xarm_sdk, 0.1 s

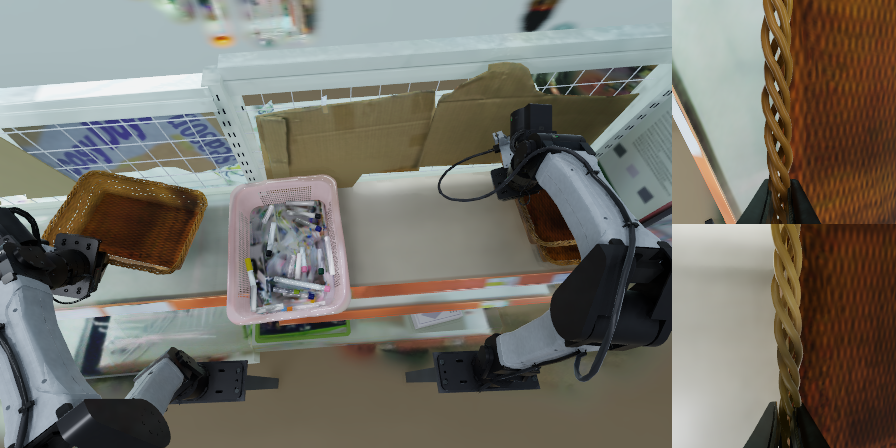R 366 -410 150, 27 -37 -89, 4 -92 40, 8. L 216 451 196, 45 15 -88, 88 -24 41, 9. Camera -16 -4 790, 44 0 -90, -4 -100 -2
right.set_servo_cartesian([366.4, -410.2, 150.2, 155.7, -13.7, 8.5])
right.set_gripper_position(70)
left.set_servo_cartesian([216.0, 451.1, 196.1, 155.3, -13.7, 80.7])
left.set_gripper_position(77)

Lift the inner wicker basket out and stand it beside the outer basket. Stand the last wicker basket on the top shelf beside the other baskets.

right.set_servo_cartesian([354.3, -376.0, 139.1, 156.3, -11.6, 6.3])
right.set_gripper_position(0)
left.set_servo_cartesian([211.5, 417.1, 181.6, 156.7, -11.8, 74.4])
left.set_gripper_position(1)
